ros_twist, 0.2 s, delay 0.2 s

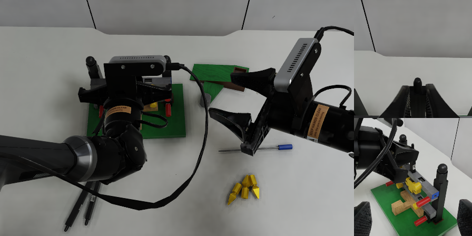R 298 -96 235, 48 83 -28, 87 -50 1, 69. L 393 83 173, 94 5 -33, 5 -100 0, 12. Camera 11 -14 700, 47 0 -89, 1 -100 0

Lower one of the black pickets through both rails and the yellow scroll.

right_twist: {linear: {x: 0.000, y: 0.000, z: 0.000}, angular: {x: 0.00, y: 0.00, z: 0.00}}
right_gripper: {position: 0.070}
left_twist: {linear: {x: 0.001, y: 0.000, z: -0.030}, angular: {x: 0.00, y: 0.00, z: 0.00}}
left_gripper: {position: 0.000}
